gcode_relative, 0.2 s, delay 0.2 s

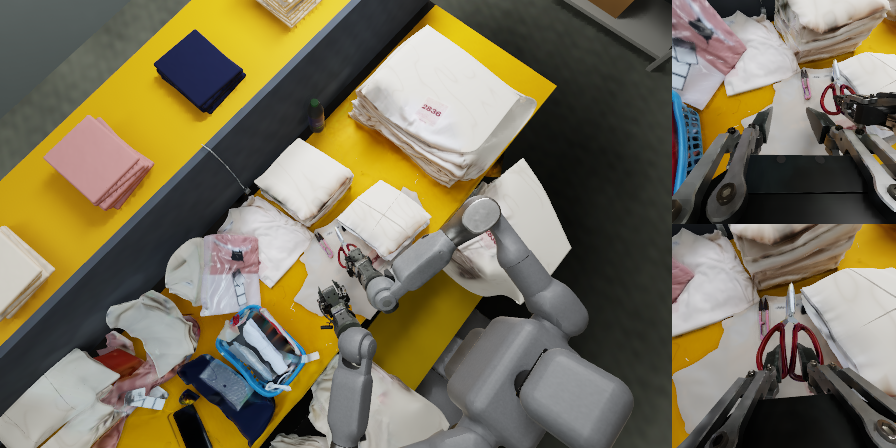R 562 -12 94, 54 -18 -82, -29 -96 2, 25. L 553 126 170, 62 -25 -75, -37 -93 0, 49. Camera 497 142 1428, 13 -16 -98, -77 -63 0

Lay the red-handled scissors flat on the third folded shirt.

T1 G91 G1 X5.4 Y-2.4 Z13.9 A0.0 B0.0 C0.0 S0.0
T2 G91 G1 X0.0 Y0.0 Z0.0 A0.0 B0.0 C0.0 S50.4
